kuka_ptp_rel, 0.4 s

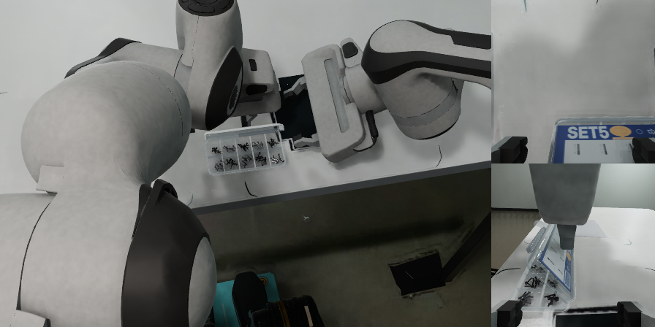R joints -43 75 53 -94 12 141 -68, 666 -115 43, 5 86 -51, 100 -5 2, 77. L joints -13 50 -7 -87 7 137 25, 666 17 62, 0 -1 -100, -5 -100 1, 78. Camera 122 71 905, 48 -9 -87, -18 -98 0

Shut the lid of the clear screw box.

R: PTP_REL {A1 1.54, A2 -3.02, A3 -2.52, A4 -3.39, A5 -0.77, A6 3.66, A7 0.93}
R: GRIP(78.0)
L: PTP_REL {A1 -0.23, A2 -0.08, A3 0.17, A4 -2.64, A5 0.18, A6 2.54, A7 -0.47}
L: GRIP(77.5)
